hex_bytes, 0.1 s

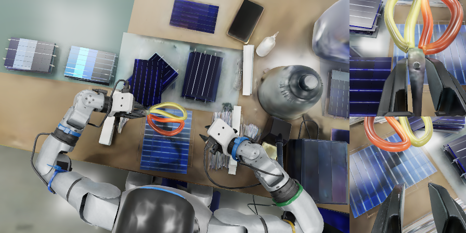R 90 734 65, -63 66 41, 59 6 81, 26. L -99 749 128, 82 56 -9, -9 -3 -100, 18. Camera 864, 0 99 15, 100 0 0

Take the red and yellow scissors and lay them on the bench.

7D48298047C17F884EAF07D07EC7A688F8137BBFFF
